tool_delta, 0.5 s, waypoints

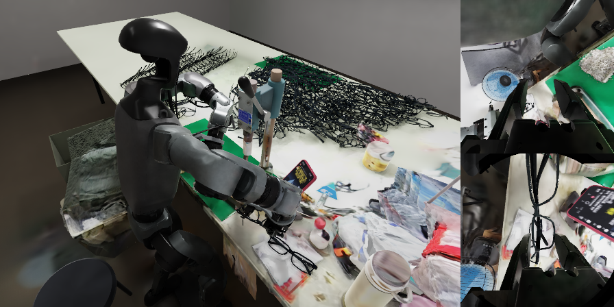R 114 577 384, 0 97 24, 61 -19 77, 35. L -77 547 551, -27 70 -66, 5 70 72, 41. Camera 665, 0 65 76, 100 0 0

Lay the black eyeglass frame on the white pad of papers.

R426475441505476511465 L500500500500500500501
